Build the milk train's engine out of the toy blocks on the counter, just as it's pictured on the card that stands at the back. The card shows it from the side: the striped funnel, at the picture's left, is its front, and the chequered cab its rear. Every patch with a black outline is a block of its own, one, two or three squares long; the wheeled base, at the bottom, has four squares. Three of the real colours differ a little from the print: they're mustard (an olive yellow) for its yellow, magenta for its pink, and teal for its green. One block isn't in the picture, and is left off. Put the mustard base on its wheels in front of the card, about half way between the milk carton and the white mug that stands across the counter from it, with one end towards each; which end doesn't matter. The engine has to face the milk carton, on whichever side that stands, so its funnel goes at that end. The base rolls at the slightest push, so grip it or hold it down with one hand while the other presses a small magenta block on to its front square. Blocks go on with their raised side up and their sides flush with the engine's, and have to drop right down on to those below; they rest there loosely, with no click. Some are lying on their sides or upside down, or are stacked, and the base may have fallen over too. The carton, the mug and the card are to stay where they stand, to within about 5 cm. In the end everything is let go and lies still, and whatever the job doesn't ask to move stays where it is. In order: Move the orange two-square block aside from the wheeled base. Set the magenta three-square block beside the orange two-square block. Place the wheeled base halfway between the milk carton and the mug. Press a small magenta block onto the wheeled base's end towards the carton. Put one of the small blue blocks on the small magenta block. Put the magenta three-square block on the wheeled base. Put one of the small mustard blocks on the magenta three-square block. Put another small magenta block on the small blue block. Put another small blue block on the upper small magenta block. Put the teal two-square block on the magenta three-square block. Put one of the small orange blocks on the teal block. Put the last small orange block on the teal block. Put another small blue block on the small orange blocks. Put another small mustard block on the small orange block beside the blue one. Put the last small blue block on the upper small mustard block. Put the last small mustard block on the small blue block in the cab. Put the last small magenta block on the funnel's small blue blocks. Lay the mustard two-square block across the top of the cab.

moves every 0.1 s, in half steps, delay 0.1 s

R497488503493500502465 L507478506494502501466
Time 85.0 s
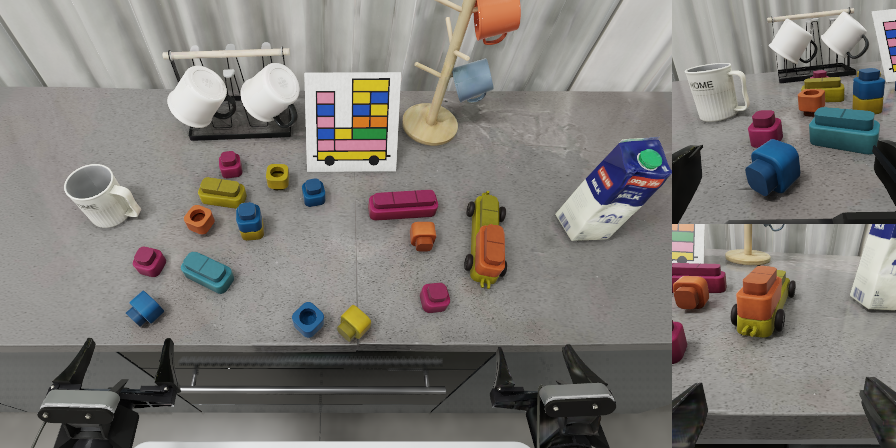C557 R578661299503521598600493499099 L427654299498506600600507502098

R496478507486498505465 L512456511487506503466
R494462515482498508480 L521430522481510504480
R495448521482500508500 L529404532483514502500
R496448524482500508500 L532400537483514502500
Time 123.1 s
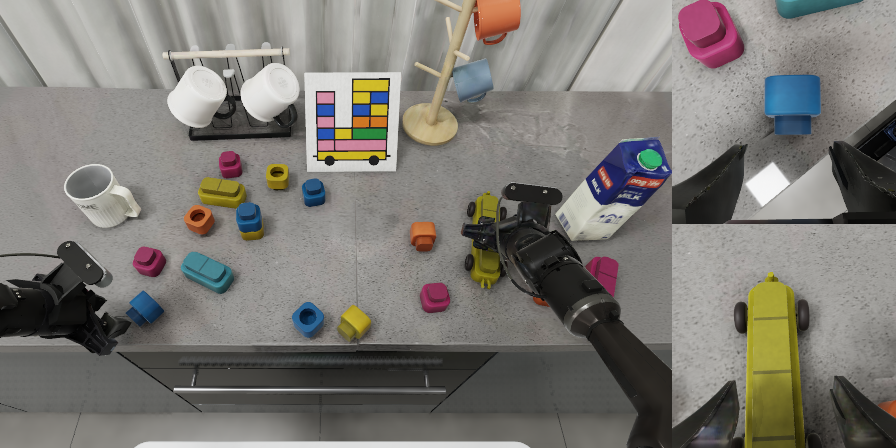C557 R574659351515573567598500478060 L416660310523591535580503440048

R487496509505494495500
R487496509505492495500
R490494508505494495500
R494490507505494495500
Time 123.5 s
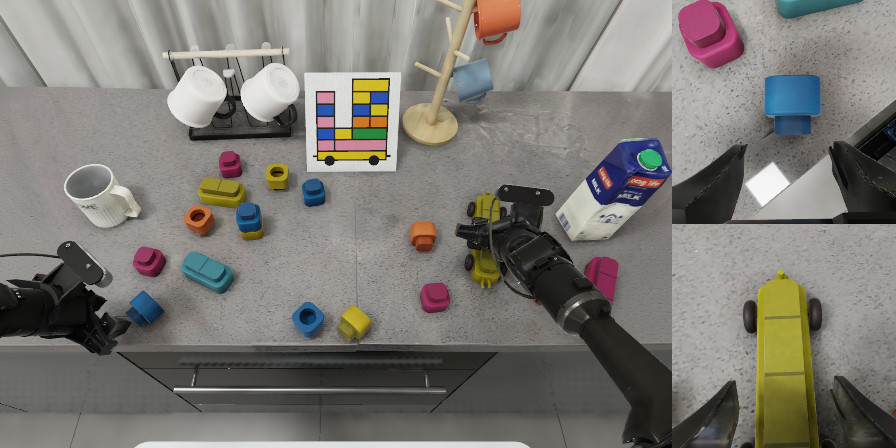C557 R572661352513572568598501480060 L416660310523591535580503440048

R497488503505496495500
R498486501505496495500
R500484500505496495500
R500484500506496493500
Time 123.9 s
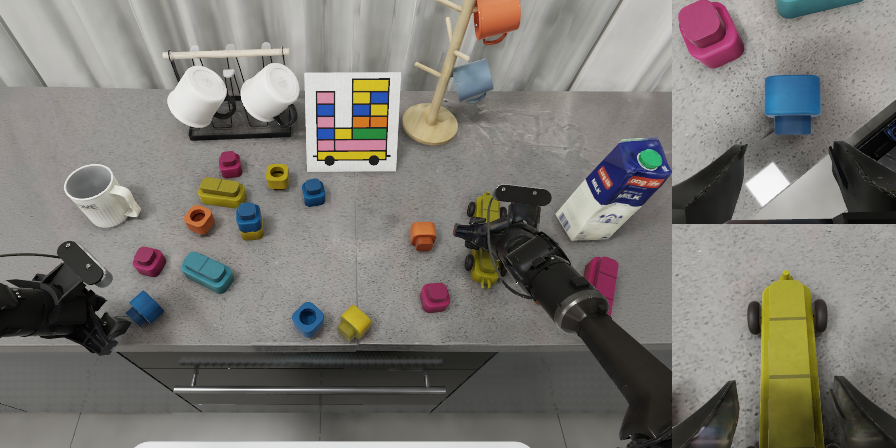C557 R572661353513572568598502480060 L416660310523591535580503440048

R500484500504496493500
R500486500503498495500
R500486500
R500488498
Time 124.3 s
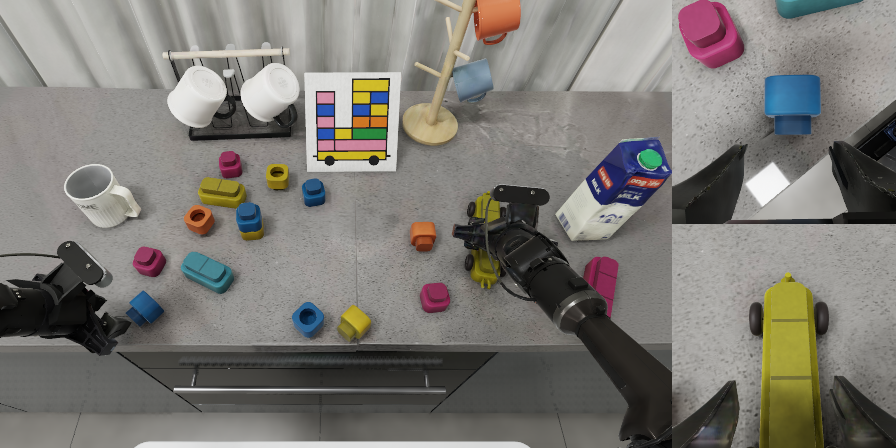C557 R571660353514571569598499482060 L416660310523591535580503440048

R502492499
R502496499
hold
hold
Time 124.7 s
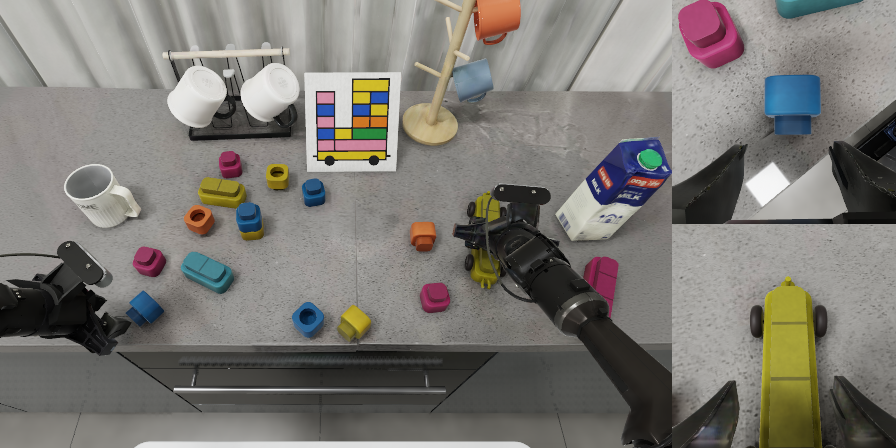C557 R572660352514571569598499481060 L416660310523591535580503440048

hold
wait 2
R497512512503498503500
R493526521505498503500
R496546524
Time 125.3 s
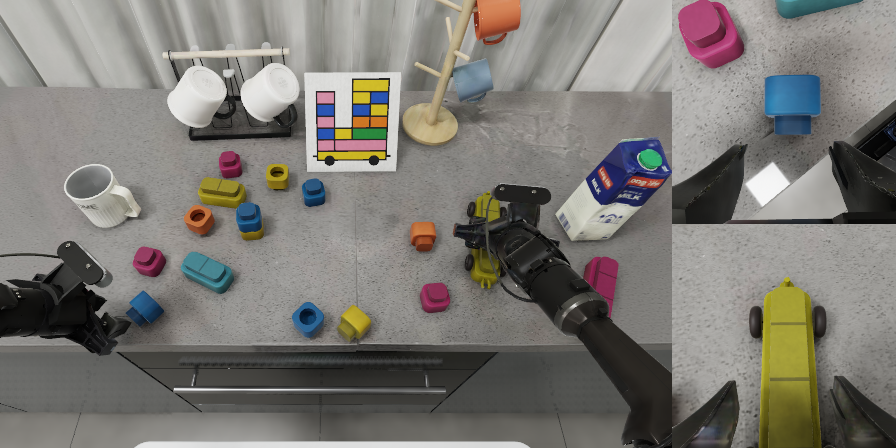C557 R571659354513569571598500481060 L416660310523591535580503440048

R504566519498500501500
R507566512494502501500
R513560507494504501500
R512546503494504499500
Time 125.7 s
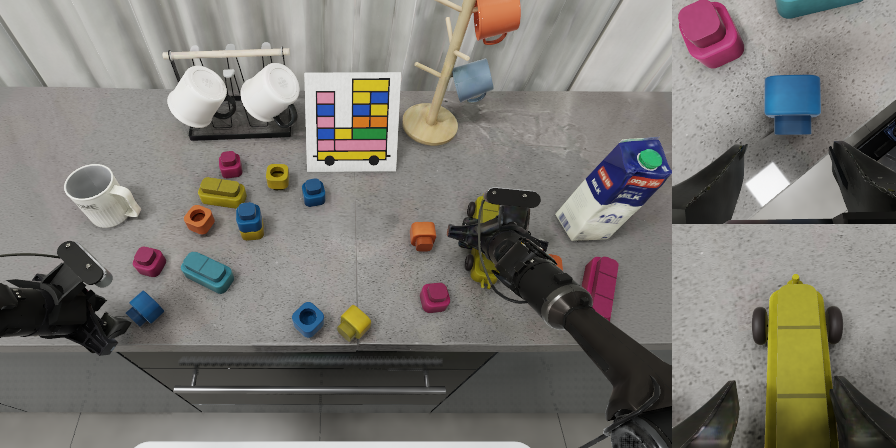C557 R571667357513569571598500482060 L416660310523591535580503440048

R511536498
R511526497
R510522494
R510520494494502501500
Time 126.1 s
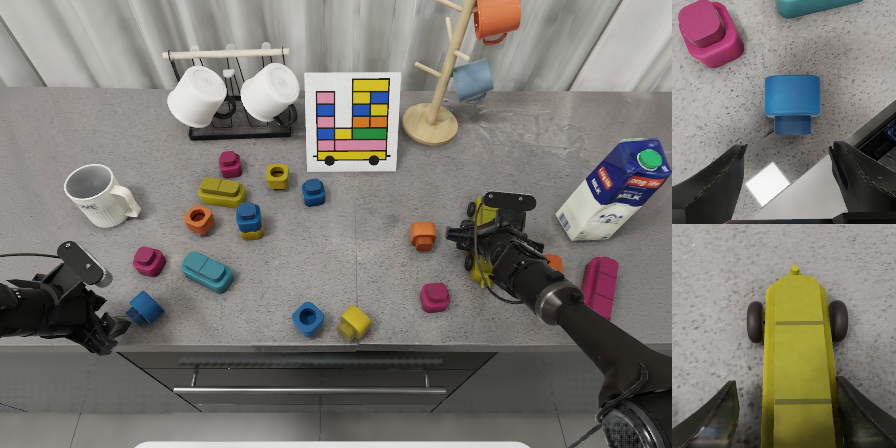C557 R571670358514569571598500481060 L416660310523591535580503440048

R510520492494502501500
R512518493494502499500
R510518492494504499500
R508516494
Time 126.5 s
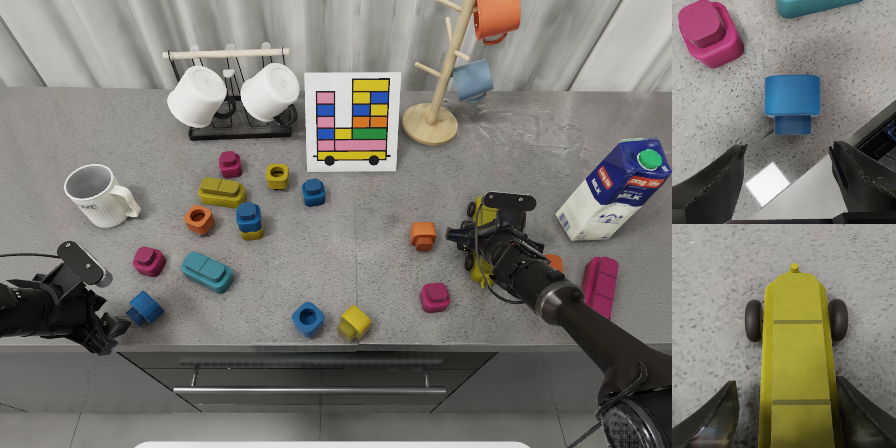C557 R572671358514569571598500481060 L416660310523591535580503440048

R505510495
R505506495498502500460
R505502497500502500460
R505502497500502500460
